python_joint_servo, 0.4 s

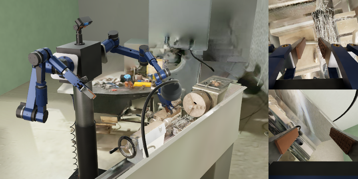R joints 85 -88 -153 76 118 -35, 316 -500 248, 78 2 -62, 32 -87 38, 75. L joints 5 87 -40 107 -81 67, 553 209 -99, 23 36 -90, 85 -53 0, 33. Camera 938 -1614 750, -32 88 -34, 94 34 0
right.servo_j([1.485, -1.536, -2.677, 1.330, 2.065, -0.618])
right.gripper.move(0.075)
left.servo_j([0.092, 1.524, -0.704, 1.859, -1.419, 1.161])
left.gripper.move(0.033)

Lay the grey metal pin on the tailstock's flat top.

left.servo_j([0.094, 1.515, -0.713, 1.859, -1.413, 1.160])
left.gripper.move(0.049)
